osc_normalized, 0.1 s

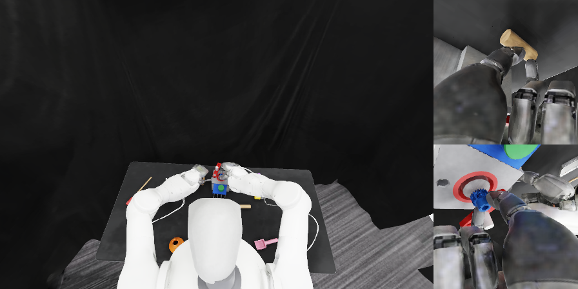R 595 -26 111, 14 43 -89, -96 29 -1, 13, tips -30 -83 197, -30 -102 195, -19 -75 100, -1 -79 94, 18 -86 82. L 614 80 34, 18 -1 -98, 98 -11 18, 9, tips -39 86 193, -39 103 193, -27 76 99, -7 78 93, 13 87 85. Camera -89 -5 1209, 64 0 -77, 1 -100 0

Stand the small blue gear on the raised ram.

[0.005, 0.000, -0.011, 0.000, 0.000, 0.000, 1.00, 0.000, 0.000, 0.000, 0.000, 0.000, 0.000, 0.000, 0.000, 0.000, 0.000, 0.000, 0.000, 0.000, 0.000, 0.000, 0.000, 0.000, 0.000, 0.000, 0.000, 0.000, 0.81, 0.000, 0.000, 0.000, 0.000, 0.000, 0.000, 0.000, 0.000, 0.000, 0.000, 0.000, 0.000, 0.000, 0.000, 0.000]
